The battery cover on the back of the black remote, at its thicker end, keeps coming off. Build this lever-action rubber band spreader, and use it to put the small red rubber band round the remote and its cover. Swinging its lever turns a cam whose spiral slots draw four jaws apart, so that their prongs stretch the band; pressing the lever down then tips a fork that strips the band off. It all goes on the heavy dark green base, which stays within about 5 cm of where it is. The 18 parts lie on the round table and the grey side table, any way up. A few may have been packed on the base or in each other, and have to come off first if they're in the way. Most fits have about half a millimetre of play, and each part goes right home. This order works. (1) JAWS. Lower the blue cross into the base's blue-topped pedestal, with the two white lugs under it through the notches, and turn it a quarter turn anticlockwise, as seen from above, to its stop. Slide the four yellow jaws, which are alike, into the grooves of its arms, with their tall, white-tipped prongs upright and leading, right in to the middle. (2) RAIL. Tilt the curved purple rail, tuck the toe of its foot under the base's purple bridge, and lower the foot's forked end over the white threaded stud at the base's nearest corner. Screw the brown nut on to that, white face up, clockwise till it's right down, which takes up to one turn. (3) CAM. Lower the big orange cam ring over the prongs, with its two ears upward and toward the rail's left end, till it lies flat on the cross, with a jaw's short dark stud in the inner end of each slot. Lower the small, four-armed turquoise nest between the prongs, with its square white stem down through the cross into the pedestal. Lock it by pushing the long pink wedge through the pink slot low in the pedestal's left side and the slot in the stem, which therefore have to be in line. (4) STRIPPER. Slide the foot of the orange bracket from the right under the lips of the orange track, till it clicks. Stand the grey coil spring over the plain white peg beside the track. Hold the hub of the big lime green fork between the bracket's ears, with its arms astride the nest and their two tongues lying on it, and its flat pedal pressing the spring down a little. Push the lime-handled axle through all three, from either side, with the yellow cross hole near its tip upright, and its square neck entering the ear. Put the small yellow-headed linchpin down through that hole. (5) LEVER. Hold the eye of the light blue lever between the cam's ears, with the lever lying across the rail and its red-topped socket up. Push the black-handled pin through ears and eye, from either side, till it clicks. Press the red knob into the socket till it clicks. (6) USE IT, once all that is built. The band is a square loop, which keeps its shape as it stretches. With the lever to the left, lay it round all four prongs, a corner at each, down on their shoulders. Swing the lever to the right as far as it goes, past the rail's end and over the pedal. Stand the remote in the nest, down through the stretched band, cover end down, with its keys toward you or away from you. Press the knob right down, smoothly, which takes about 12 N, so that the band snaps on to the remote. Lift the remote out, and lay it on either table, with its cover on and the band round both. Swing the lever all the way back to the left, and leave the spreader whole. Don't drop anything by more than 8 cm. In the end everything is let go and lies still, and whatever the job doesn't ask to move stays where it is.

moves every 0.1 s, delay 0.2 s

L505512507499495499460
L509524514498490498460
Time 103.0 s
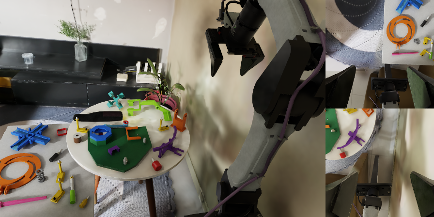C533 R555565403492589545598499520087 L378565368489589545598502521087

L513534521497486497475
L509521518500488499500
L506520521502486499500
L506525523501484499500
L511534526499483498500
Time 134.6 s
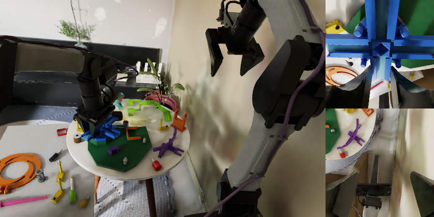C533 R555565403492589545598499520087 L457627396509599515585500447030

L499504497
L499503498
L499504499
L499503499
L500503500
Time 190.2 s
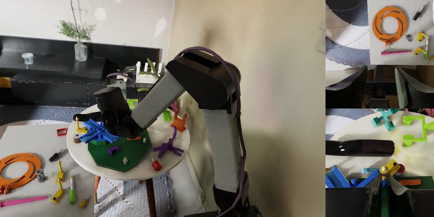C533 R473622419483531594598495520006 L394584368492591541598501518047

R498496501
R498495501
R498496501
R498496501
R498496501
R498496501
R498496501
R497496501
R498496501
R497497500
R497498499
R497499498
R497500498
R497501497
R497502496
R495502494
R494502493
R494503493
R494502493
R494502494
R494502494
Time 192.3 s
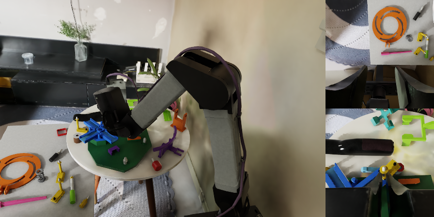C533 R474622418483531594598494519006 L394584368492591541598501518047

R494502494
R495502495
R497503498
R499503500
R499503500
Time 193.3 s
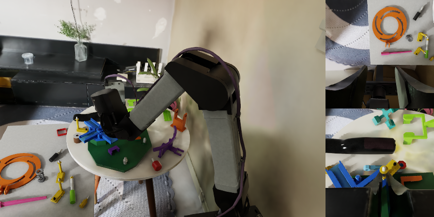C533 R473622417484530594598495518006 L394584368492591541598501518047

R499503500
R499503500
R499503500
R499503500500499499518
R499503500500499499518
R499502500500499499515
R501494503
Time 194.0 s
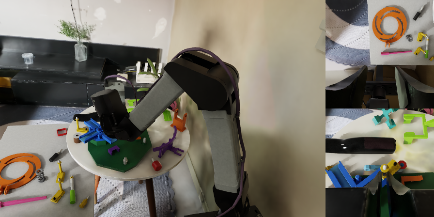C533 R472622417484530594598495518008 L394584368492591541598501518047

R501495503
R501495503
R501495502
R501495502
R501495502
R500495502
R500495501
R499495501
R499495501
R499495501
R499495501
R499495501
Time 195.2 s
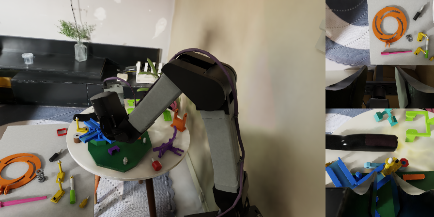C533 R472624416483531594598494520022 L394584368492591541598501518047

R499495501
R499496501
R499496501
R503485492500501502500
R506474482
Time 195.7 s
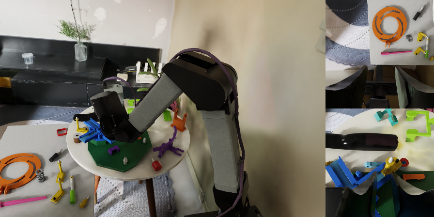C533 R472624416483531593598494520023 L394584368492591541598501518047

R508451485497498503500
R507434491496495505500
R515441493492490506482
R520455492489486507482
R527480491487482506491
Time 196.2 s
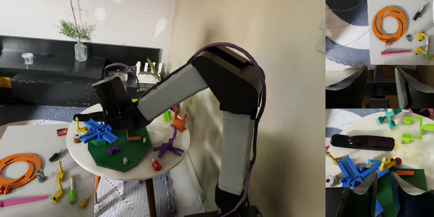C533 R474610411477535591596495526019 L394584368492591541598501518047

R527498488485479505500
R515510493485476505505
R502509501486475506500
R484503514489474509500
R472498524491474511500
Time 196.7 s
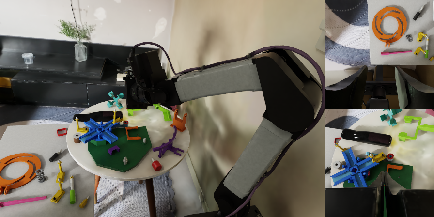C533 R486602411458547577590509543001 L394584368492591541598501518047

R468493524495479511500
R467499524497479511500
R469506525497479512500
R473506526499483511500
R479512521502487511500
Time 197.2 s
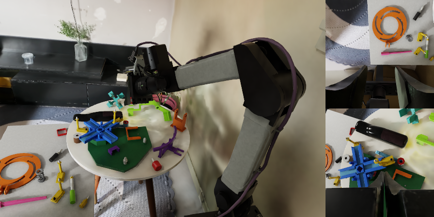C533 R482605417439554558577525558001 L394584368492591541598501518047

R482510513505490510500
R483510513508492510500
R488514513507495508500
R492515512506497507500
R492511511507498506500
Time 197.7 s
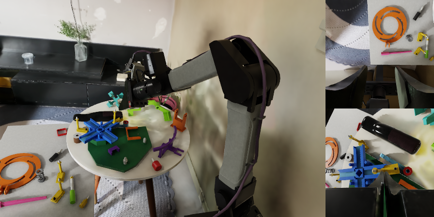C533 R476614421427553544566536566001 L394584368492591541598501518047

R492507510507499506500
R492506509507499505500
R493507508507499504500
R492507507506499504500
R492508506506500504500
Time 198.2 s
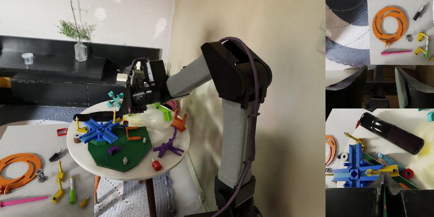C533 R475620421425551542563537568001 L394584368492591541598501518047

R492508506506500504500
R493506506506500504500
R493503507506500504500
R493500507506500504500
R494500507505500503500
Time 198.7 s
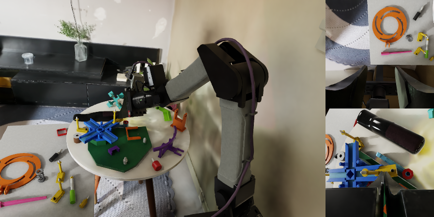C533 R475623421425551542563537568001 L394584368492591541598501518047

R494501506505500503500
R494501506505500503500
R494500506505500503500
R495497506505500503500
R495493505504500503500
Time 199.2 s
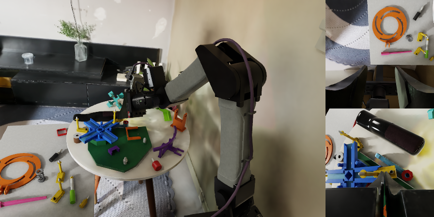C533 R475624422424550542563537569001 L394584368492591541598501518047

R496494503503500502500
R498497502
hold
hold
hold
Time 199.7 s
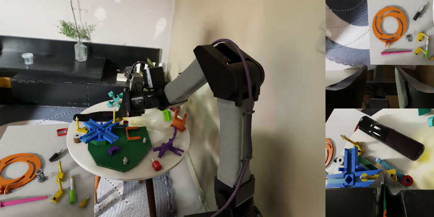C533 R474623423423546544561536570001 L394584368492591541598501518047

hold
R497502499
R493503498
R490502494
R490500493
R491497493
R492497493
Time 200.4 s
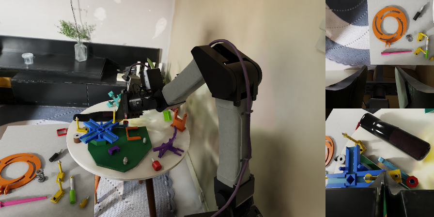C533 R471624421423547543561535571001 L394584368492591541598501518047

R493497492500503500500
R494497491499503500500
R494497490499503500500
R495497488499503500500
R495497488498503500500
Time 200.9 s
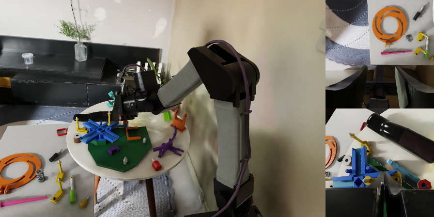C533 R467624418422546543560534572001 L394584368492591541598501518047

R496498487498502500500
R497498488497502500500
R497498487497501500500
R496498486497501500500
R496498485497501500500
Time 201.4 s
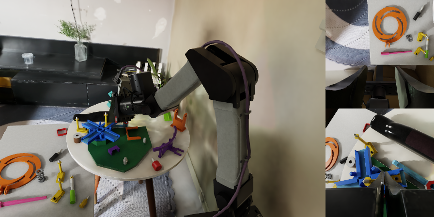C533 R465624416423545545561533572001 L394584368492591541598501518047

R499498489497502499500
R502498492497502499500
R504498494497502499500
R504498494497501499500
R504498494497501499500
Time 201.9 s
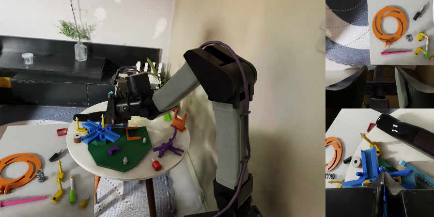C533 R463624414422544545561534572001 L394584368492591541598501518047

R504498494497501499500
R503498494497501499500
R502498495
R500498496
R499498497
R498498498
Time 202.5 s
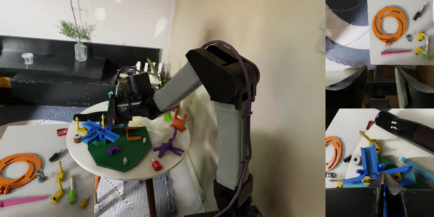C533 R464624413424546545562534570001 L394584368492591541598501518047

R498498498
R498498499
R498498499
R498498499
R498498499
R498498499
R498498499
R498498499
R503490504 L509508509505502501500
R507482509500500500500 L518516519509504503500
R511475514 L524522526513506504500
R512463515500501499500 L526519534517506504500
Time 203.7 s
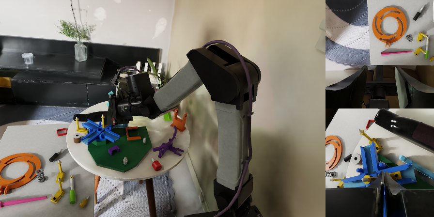C533 R465624412424547545563535569001 L395586369492591541598501517047

R513454514501502499500 L523515540521504505500
R516451514502504498500 L522512541523503504500
R529461511501507494500 L523511542523503504469
R540474509498510490500 L523510543524502503469
R549484508496512487500 L524508544525502502479
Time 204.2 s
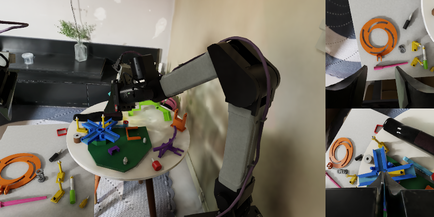C533 R466611412423548542561537570001 L405597375494587549600503507047

R553486509496513486500 L525508544525503501500
R555486510497514485500 L525508545525503500500
R556486509498514484500 L526508546525503500500
R557486508498514483500 L527511546524503499500
R558487507498513483500 L528512545523503499500
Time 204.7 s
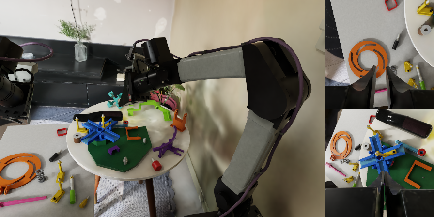C533 R480600408431558543570537561001 L416608386497574567600505500016

R559488507498513483500 L528509544524503498500
R560489506497513483500 L529507544525503497500
R560489504497513482500 L530506543525504496500
R560488503497513482500 L530505543525504496500
R561489501497513481500 L531504542525504495500
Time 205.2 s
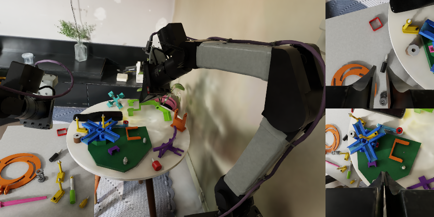C533 R496594405445570546581531550001 L426620397502562579600505494016

R562490500496512481500 L531503541526505495500
R563491500496512481500 L532502540526505495500
R564492499496512481500 L523493530522504496500
R564493497496512481500 L515483521518502497500
R561493496496511481500 L508475514515501497500
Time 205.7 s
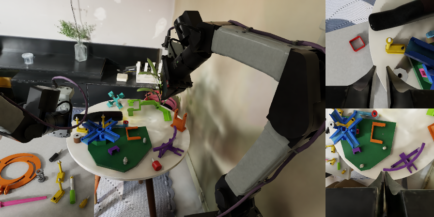C533 R513589403461580546590522538001 L436631408509548587599502488016

R549494498497508484500 L506479510511501498500
R544495499497507485500 L505486506508501499500
R540496500498506486500 L504489504506501500500
R540495501499506487500 L504491503505501500500
R537495502499506487500 L503494502504500500500
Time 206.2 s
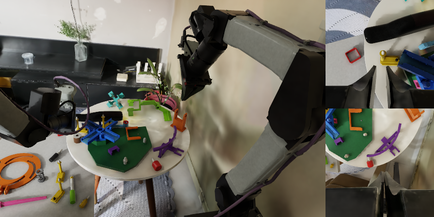C533 R527586399475587543595514528001 L438628412512538592599500487016

R534495502499505488500 L502497501
R530495503500504489500
R529496503500504490500
R528497504500504490500 L499503499
R528496504500504490500 L499503499
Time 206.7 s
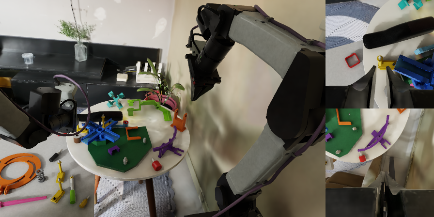C533 R534585398481589541597509524001 L439625413512533593599500487016

R527495505501504490500 L499503499
R524496505501504491500 L500503499
R521497505501503491500 L500503499
R520497506501503492500 L500503499
R519497506501503492500 L500502499
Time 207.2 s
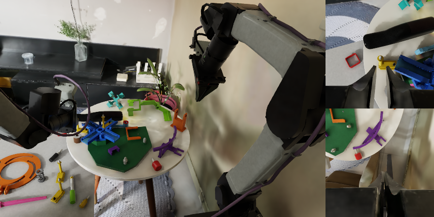C533 R537584397484590540597507522001 L439625413512533593599501487016

R519497507502503492500
R518497507502503492500
R516498506501502494500
R510500504500501495500
R506502502499500497500
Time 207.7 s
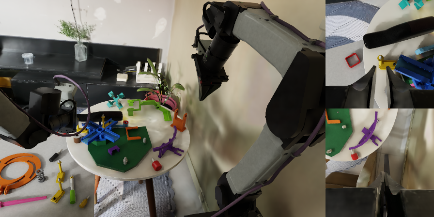C533 R539583397488590542598503521001 L439625412512534593599501487016

R501504501
R499503501
R499502501
hold
hold
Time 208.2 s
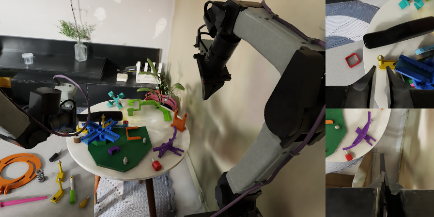C533 R542583398492591541598499520001 L439625412512534593599501487016

hold
L499506504
L499511508
L499509509
L500504513
L501495517505500498500
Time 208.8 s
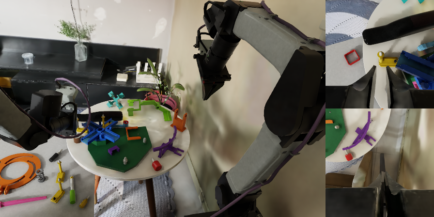C533 R542583398492591541598499520001 L439628412512536592599501487016

L502493520506500498500
L502493517505500498500
L501494515505500498500
L501496515504500498500
L501498516504500498500
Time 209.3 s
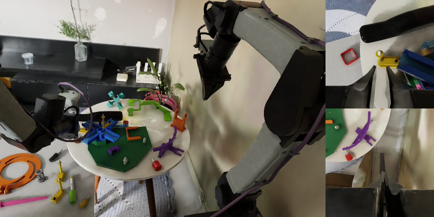C533 R542583398492591541598499520001 L439633413511538592599502487016

L500500516503500499500
L499500513
L498500510
L497500508
L497500508
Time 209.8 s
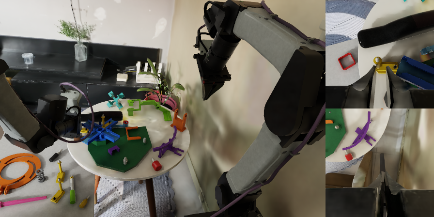C533 R542583398492591541598499520001 L440634416512535593599501487016

L497500508
L497500507
L497499506
L498499504
L500498503
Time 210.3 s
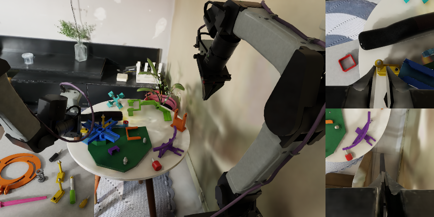C533 R542583398492591541598499520001 L440634417511535593599501488016

L501498502
L502498501
L502498501
L501498501
L501498501
